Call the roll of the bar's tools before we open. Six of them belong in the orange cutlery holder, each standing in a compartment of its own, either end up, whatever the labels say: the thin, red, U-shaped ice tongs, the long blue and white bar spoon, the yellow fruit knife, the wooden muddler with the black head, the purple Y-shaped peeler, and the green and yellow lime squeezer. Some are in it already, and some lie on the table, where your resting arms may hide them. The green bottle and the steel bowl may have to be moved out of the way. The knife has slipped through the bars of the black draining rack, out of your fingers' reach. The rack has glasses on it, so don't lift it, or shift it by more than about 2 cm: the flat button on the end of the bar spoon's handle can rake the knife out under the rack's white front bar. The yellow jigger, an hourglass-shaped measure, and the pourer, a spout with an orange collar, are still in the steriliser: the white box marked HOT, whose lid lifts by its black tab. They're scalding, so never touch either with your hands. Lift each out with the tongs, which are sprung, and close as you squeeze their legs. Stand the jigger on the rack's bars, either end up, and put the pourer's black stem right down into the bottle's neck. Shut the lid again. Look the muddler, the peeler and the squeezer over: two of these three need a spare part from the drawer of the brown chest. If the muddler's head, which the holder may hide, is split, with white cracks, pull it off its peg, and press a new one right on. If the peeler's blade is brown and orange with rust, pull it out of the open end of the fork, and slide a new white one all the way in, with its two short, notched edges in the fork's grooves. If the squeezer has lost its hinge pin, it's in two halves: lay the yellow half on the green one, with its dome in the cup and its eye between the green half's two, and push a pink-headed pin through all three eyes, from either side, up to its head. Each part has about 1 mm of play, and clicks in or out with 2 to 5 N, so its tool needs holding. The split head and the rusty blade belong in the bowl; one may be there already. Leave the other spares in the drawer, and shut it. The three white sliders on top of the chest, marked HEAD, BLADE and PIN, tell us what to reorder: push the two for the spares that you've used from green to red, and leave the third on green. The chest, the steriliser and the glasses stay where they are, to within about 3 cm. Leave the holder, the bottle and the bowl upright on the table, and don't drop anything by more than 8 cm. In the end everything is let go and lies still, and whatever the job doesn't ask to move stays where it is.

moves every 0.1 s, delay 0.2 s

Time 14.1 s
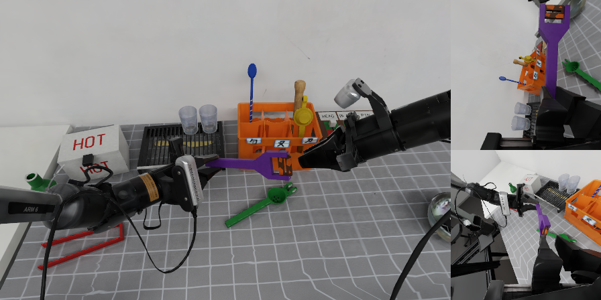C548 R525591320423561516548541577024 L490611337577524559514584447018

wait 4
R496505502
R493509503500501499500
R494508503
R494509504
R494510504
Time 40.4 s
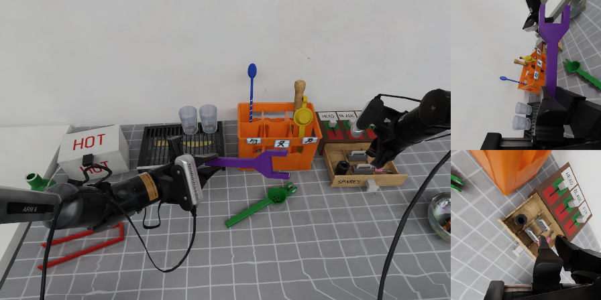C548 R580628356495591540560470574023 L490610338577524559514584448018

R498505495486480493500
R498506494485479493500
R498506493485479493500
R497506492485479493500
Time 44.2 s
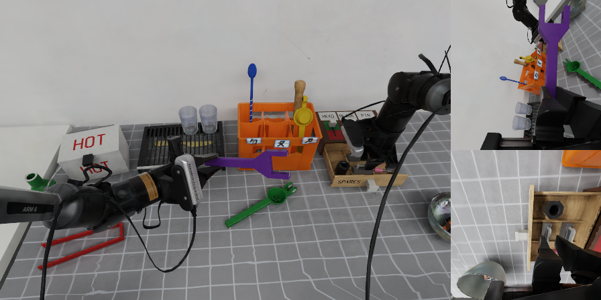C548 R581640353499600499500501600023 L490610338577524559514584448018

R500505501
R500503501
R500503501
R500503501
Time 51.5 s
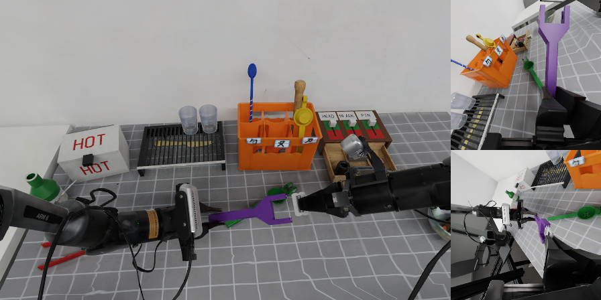C548 R525606308416552516553573544003 L491632317581548534511545411018

R499502500
R499503500
R499503500
R499502500
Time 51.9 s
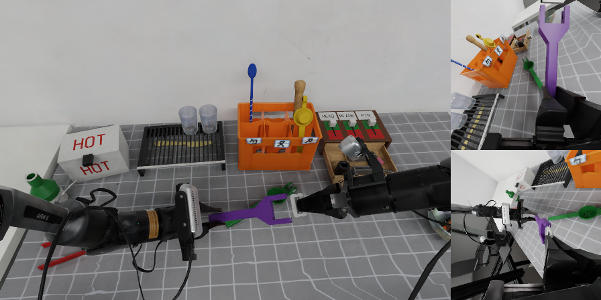C548 R524607308416551516553573544003 L491632317581548534511545411018

R499502500
R498502500500501501499
R498503500
R499502501
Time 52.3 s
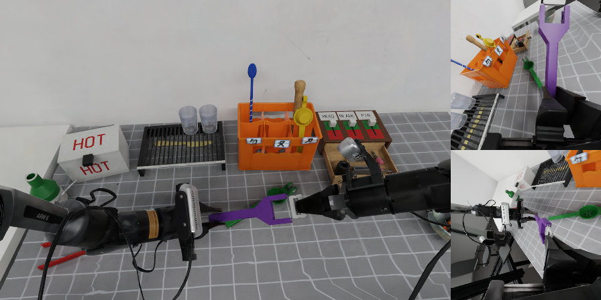C548 R524608308416551516553573544003 L491632317581548534511545411018

hold
hold
hold
hold
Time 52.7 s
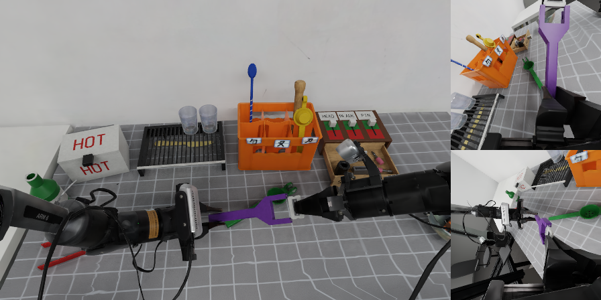C548 R523608308415551517552573543003 L491632317581548534511545411018

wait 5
R499500500
R498501501
R498501501
R498501501
R498501500
R497501500
R497501500
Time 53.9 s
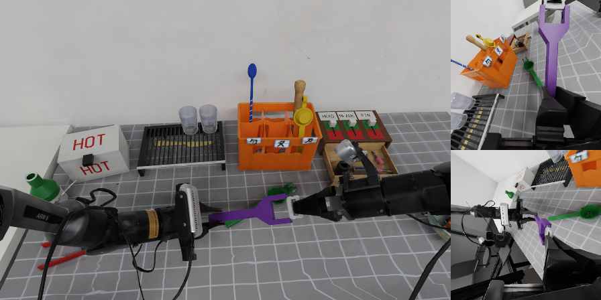C548 R523609308416551517553573543003 L491632317581548534511545411018

R497502501
R497502501
R496502501
R495502501
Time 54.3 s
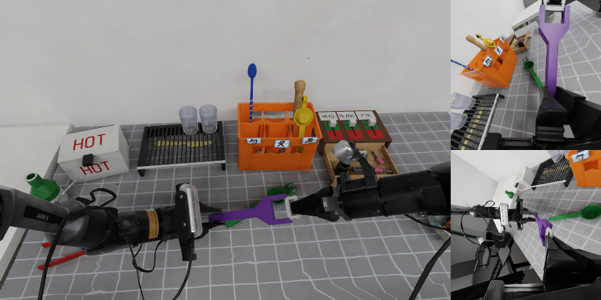C548 R522609308415551517553573543003 L491632317581548534511545411018

R494503501
R492503500
R492502499 L501498500
R492502499 L502496500
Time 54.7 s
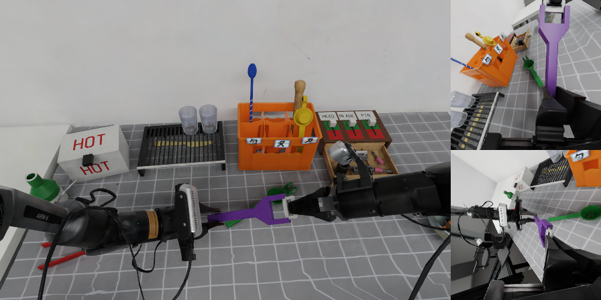C548 R521611309416551518554573543003 L490633317580549535512544411018

R492501498 L503496499
R492501498 L504496499
R494500498 L503496499
R497500499 L501498501
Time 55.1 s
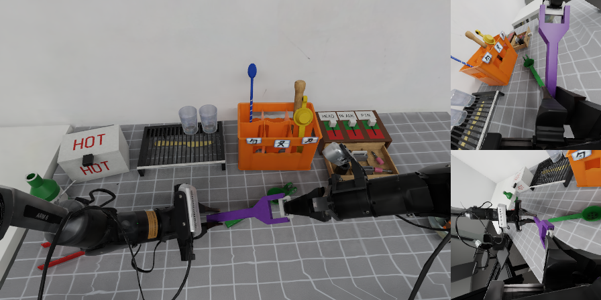C548 R519612310416551518554573542003 L490633317580549535512544411018

R498499499
R498499499
R497499499
R498499499
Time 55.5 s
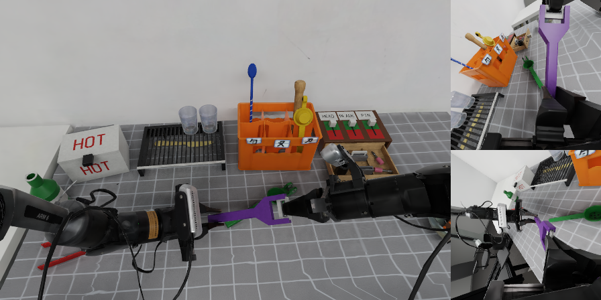C548 R519612309416551517553573543003 L491633317580549535512544411018

R498499499
R498499499
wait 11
R499500499499500500519
R499500499499500500519
R500500500499501500512
R504500504 L495504500
R505500505 L494505500
R504501504 L495505500
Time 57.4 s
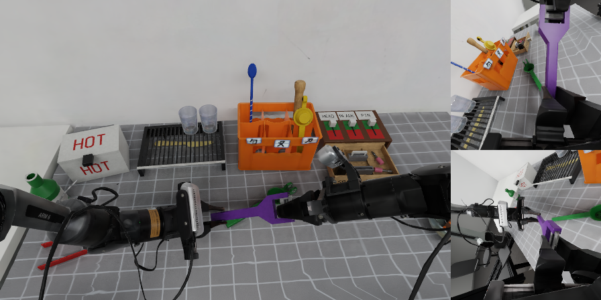C548 R517612308415551515552574543020 L492631317582547534511545411018

R504501503 L496505499
R503500503 L496504499
R502500502 L497504499
R502501501 L498502499
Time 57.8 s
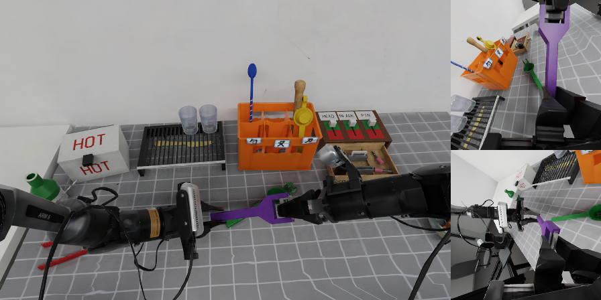C548 R517612309415551516552574542020 L492631317581547534511545411018

hold
hold
hold
hold
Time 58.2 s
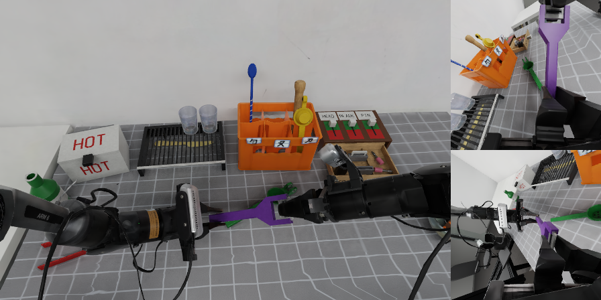C548 R518612309416551516553574542020 L491632317581548534511544411018

hold
R504498499
R508495499
R515491496
R520487493
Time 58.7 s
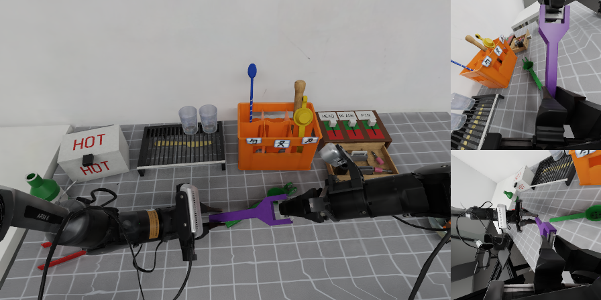C548 R519612310416551518554573542020 L491632317581548534511544411018

R517487491
R513490490
R506494492 L500496503502500500490
R501496494 L500492506505501501490
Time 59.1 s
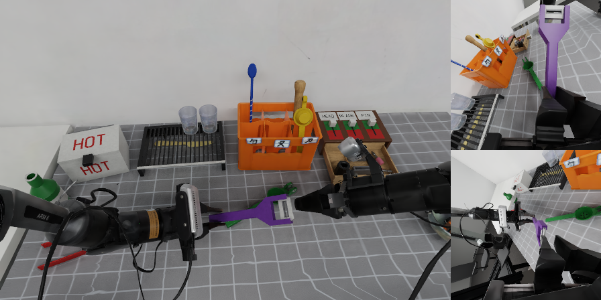C548 R525608310417552519555572542020 L491632317581548534511544411018

R498497495 L500480513511501502490
R498497495 L500470519517501503490
R498497495 L500462523520501504490
R498498496 L500458523521500504490
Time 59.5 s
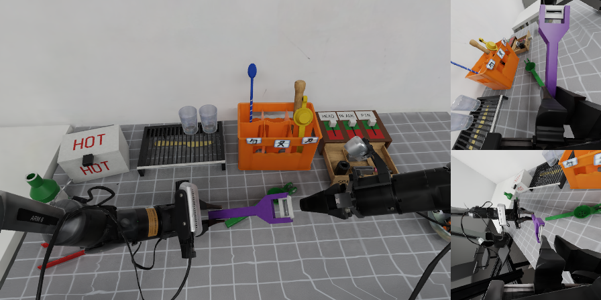C548 R526608309416552519554573542020 L491629318580547537510550414018

R498498497 L500469518515500503490
R499499498 L500468515515500503490
L499464516516500503490
L500468513515500503490
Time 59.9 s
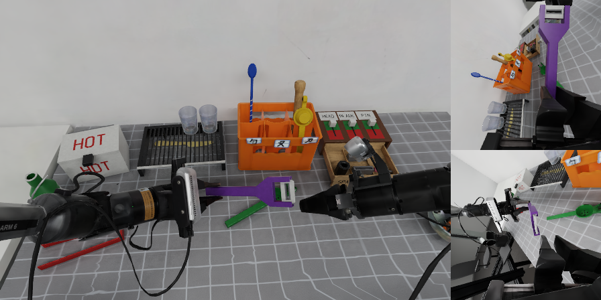C548 R526607308416551517553574542020 L490617325579542546507567426018

L500464513515499503490
L499461512516499504490
L499466511514499503490
L501464512515499505490
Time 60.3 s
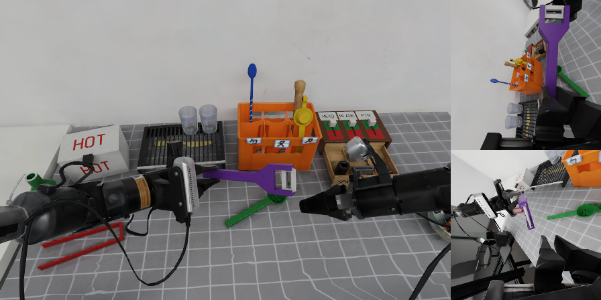C548 R526607308416551517553574542020 L489607329577537553504579439018

L502462514517499507490
L503460518519498510490
L504461520520498511490
L505465521519498513490
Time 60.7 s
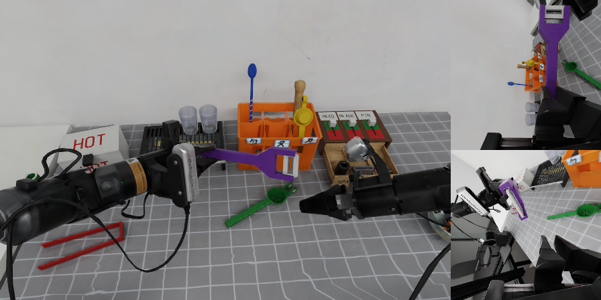C548 R526607308416551517553574542020 L489596333574531559499589454018

L505467522518498514490
L506469523517498514490
L507471524517498515490
L508475525516497516490
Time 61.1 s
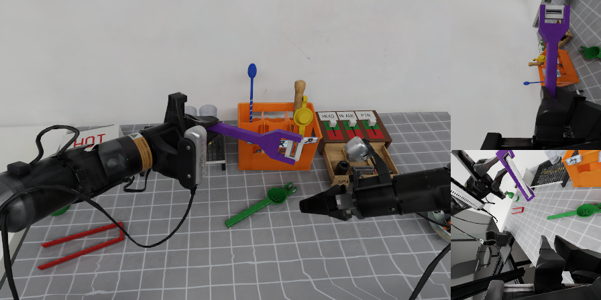C548 R526607308416551517553574542020 L490585340569529567486595474018

L509479526515497516490
L509483526514497517490
L509483526514497517490
L510481525514496517490
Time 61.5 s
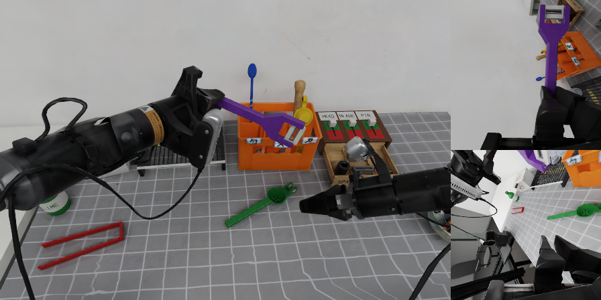C548 R526607308416551517553574542020 L493577347562527573469595491018

L511480524514496518490
L511478522513495518490
L511476520513495517490
L511476516512494518490
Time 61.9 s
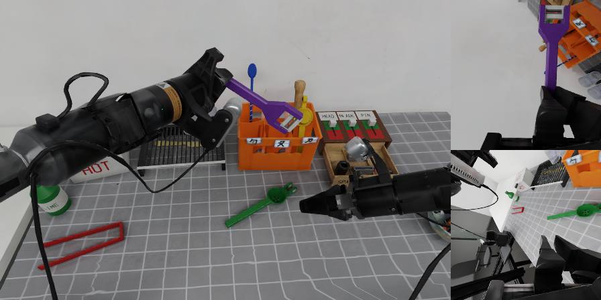C548 R526607308416551517553574542020 L496571355555527579450586505018

L511476513511494519490
L511478512510493520490
L511480511510493520490
L511485511508493519490
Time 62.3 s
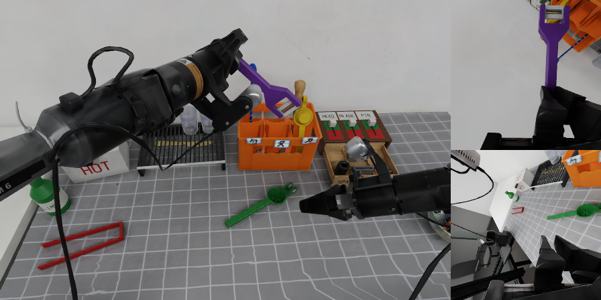C548 R526607308416551517553574542020 L499564360545526586433573514018

L511488511508493520490
L510493511507494522490
L510496511506494522490
L510502511505494522490
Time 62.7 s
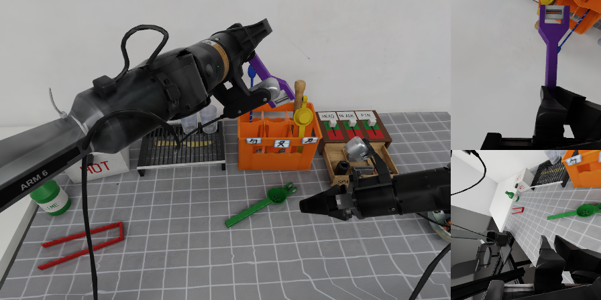C548 R526607308416551517553574542020 L503560363534526590417554515018

L510508511504494522490
L510516510503494523490
L509521510501494523490
L506515507501495516490
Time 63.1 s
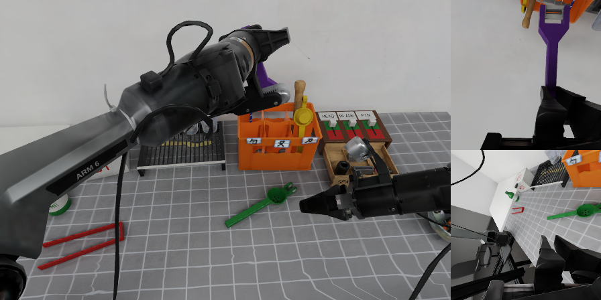C548 R526607308416551517553574542020 L506562366522529593406532512018

L503513505500496513490
L502511504500497510490
L502510503500498510490
L503509502500498509490
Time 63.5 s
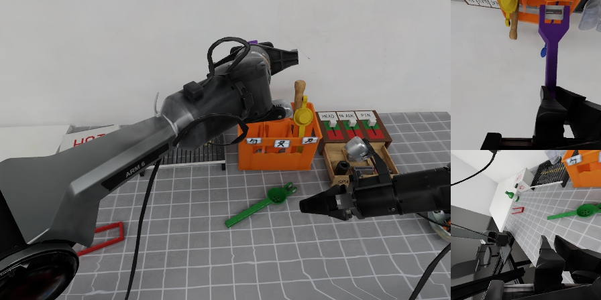C548 R526607308416551517553574542020 L508570368513533593401515508018

L503507502500498507490
L503504502501498506490
L502503501501498505490
L501503501501498505490
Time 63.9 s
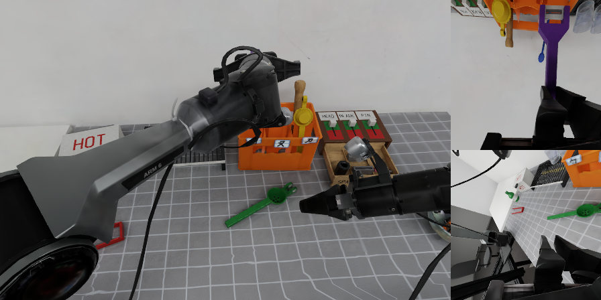C548 R526607308416551517553574542020 L509574369509536593401508507018

L501504501501499506490
L501502501501499505490
L501500501501499504490
L501498501501499503490
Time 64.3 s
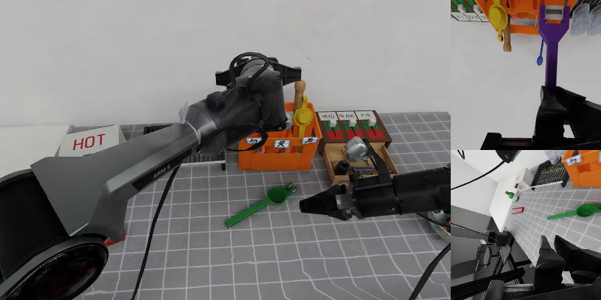C548 R526607308416551517553574542020 L509577369507537593400504506018

L501496500
L501495500
L502496500
L502496500
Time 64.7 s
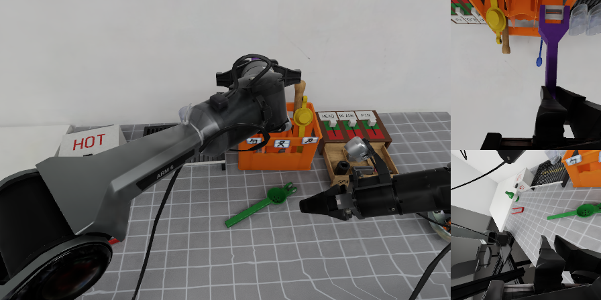C548 R526607308416551517553574542020 L509578369506537593400502505018

L501497500
hold
hold
hold
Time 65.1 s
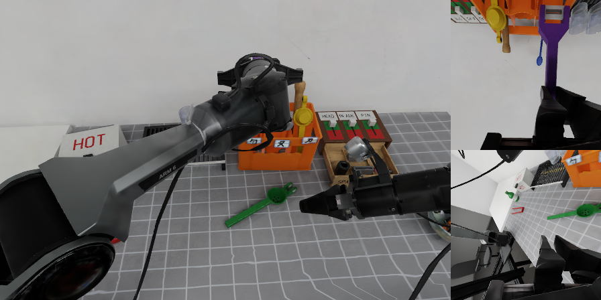C548 R526607308416551517553574542020 L510577369505537593400501505018

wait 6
L500500499
L500499499
L500503499
L500507499
L500512500
L500517500
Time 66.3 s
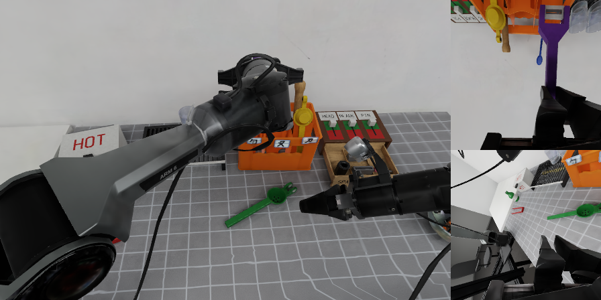C548 R526607308416551517553574542020 L510576369505536593400500505018

L500520500
L501521500
L503527500
L503535500
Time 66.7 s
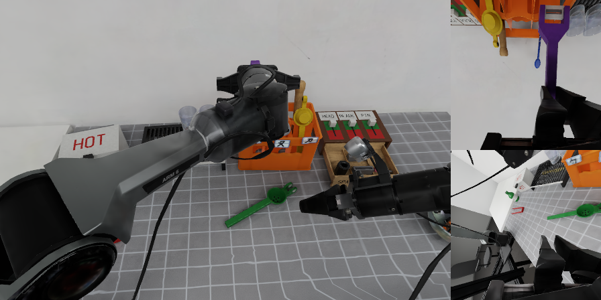C548 R526607308416551517553574542020 L509580369503535593400499503018

L503547501
L503550501
L503540501
L501533503498500499490
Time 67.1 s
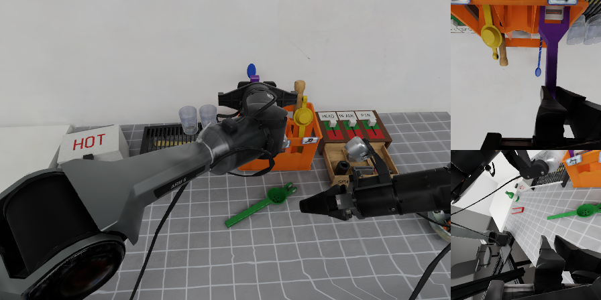C548 R526607308416551517553574542020 L509590370503535593400499504018

L499529506496500499490
L499521504497500499490
L499520505495500499490
L498520508494500499490
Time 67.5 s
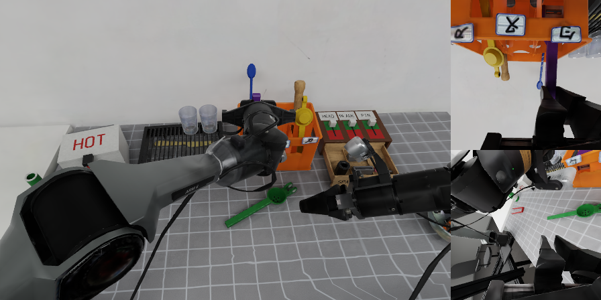C548 R526607308416551517553574542020 L511601370504537593400499505018

L498515507494500499490
L498514507494500499490
L499512507494500499490
L499512507494500499490
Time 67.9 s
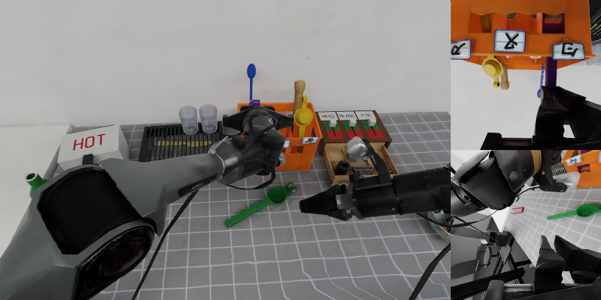C548 R526607308416551517553574542020 L511606372505542591400499505018

L499511506495500499490
L499510505495500499490
L499510505495500499490
L499510506495500498490
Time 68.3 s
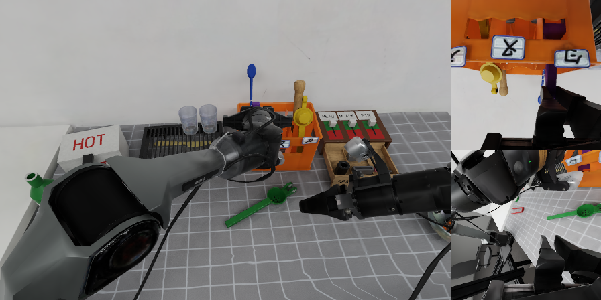C548 R526607308416551517553574542020 L511609374505546589400499506018

L499509505495499498490
L499507503496499498490
L499507501497500499490
L499507500
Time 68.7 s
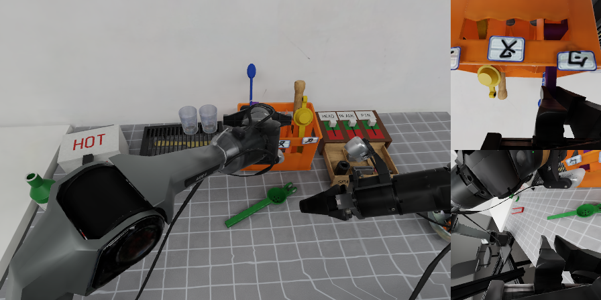C548 R526607308416551517553574542020 L511611376504549587400499505018

L499506500
L498506500
L498506500
L498506500
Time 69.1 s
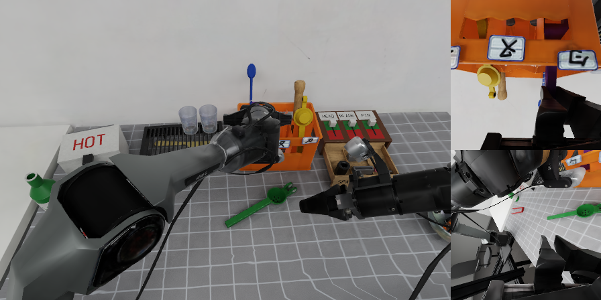C548 R526607308416551517553574542020 L511611376504550587400500505018

L499505500
L499505500
L499505499
L499504499
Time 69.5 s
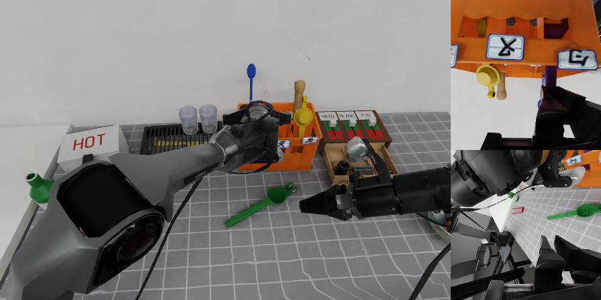C548 R526607308416551517553574542020 L511611376505550586400500505018

L499504499
L499504499
L499504499
L499503499
L499503499
L499503499
L500503499
L500503500
L500503500
L500502499
L500502500
L500502500
L500502500
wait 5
L500501500500500500517
L500501500500500500517
L500501500500500500513
L502487502503500498500
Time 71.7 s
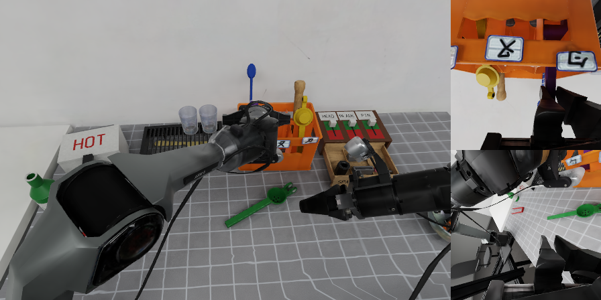C548 R526607308416551517553574542020 L510613376504552586400499505027

L504478503504500497500
L504478503504500497500
L503481503504501498500
L502488501
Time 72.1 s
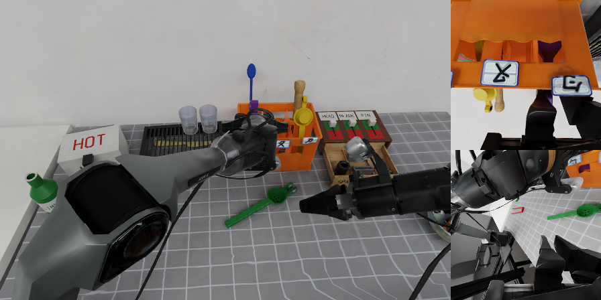C548 R526607308416551517553574542020 L510617375503553585400499505034

L502495500
L500500500
hold
hold
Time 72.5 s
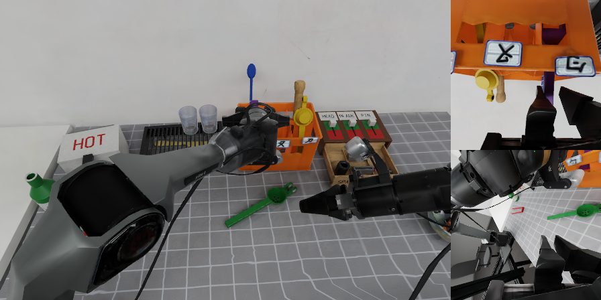C548 R526607308416551517553574542020 L510612376504551586400500505034

hold
hold
R501502502501501498516 L500496493
R502503504502502496516 L500491487
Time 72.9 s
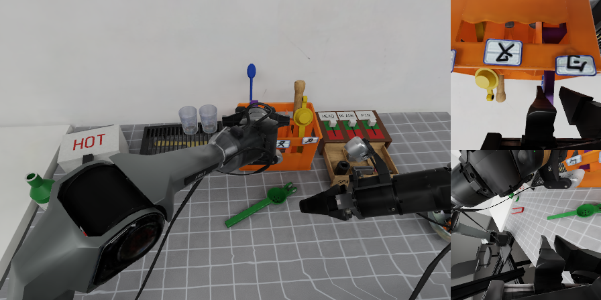C548 R526607308416551517553574542020 L510612376504551586400500505034

R506505510505506492508 L496482478499498499500
R511508516506509488500 L495476471498497497500
R510507514505509490500 L493482477498496498500
R512505517506511489500 L484486485497493495500
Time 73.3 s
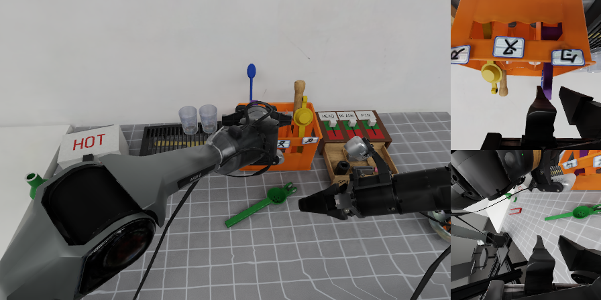C548 R527607309419554521557570543035 L510608372506550586400501506034

R515503521508512487500 L475490490496490492500
R519500525511515486500 L467492494495487488500
R522496528513516487500 L462492498495484485500
R522489528514517489500 L460494500495483483500
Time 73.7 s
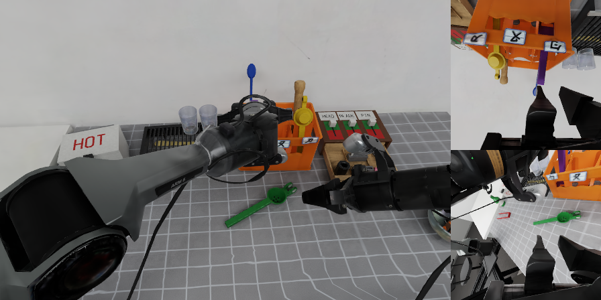C548 R531609314429562534570558541036 L507601366505551586400509500034

R522485527514517491500 L461495500495483483500
R521481527515517492500 L462496498496483482500
R521477528516517493500 L464496497496483482500
R521477530517517493500 L465496496496483482500
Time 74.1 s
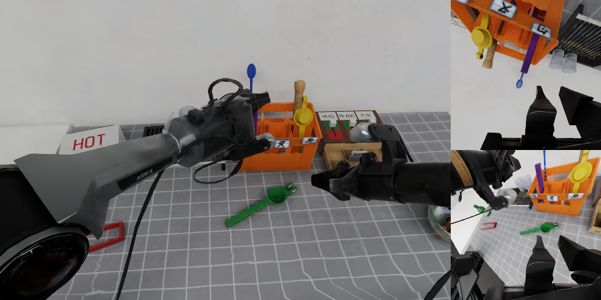C548 R536605322443563553582543537036 L496597367500554584405527483034

R520478532517517494500 L465496495496483482500
R519482535517518493500 L465497494496483482500
R518484538516518492500 L466497493496483482500
R517493542515519492500 L467497492497483482500
